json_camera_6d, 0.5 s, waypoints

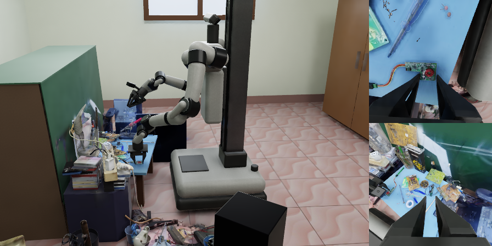R -331 -106 2012, -67 73 -18, -53 -29 80, 19. L -245 209 1803, -1 88 48, 99 -4 10, 37. Base. Camera 830, 0 -94 -34
{"right": {"position": [-0.331, -0.106, 2.012], "rotation": [-0.528, -0.625, -0.575, -0.528, -0.288, 0.799], "gripper": 0.019}, "left": {"position": [-0.245, 0.209, 1.803], "rotation": [-0.105, -0.479, 0.872, 0.994, -0.044, 0.096], "gripper": 0.037}, "base": [0.000, 0.000, 0.000]}

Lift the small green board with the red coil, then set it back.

{"right": {"position": [-0.331, -0.106, 2.012], "rotation": [-0.528, -0.625, -0.575, -0.528, -0.289, 0.798], "gripper": 0.020}, "left": {"position": [-0.246, 0.209, 1.803], "rotation": [-0.107, -0.480, 0.871, 0.994, -0.042, 0.099], "gripper": 0.000}, "base": [0.000, 0.000, -0.001]}
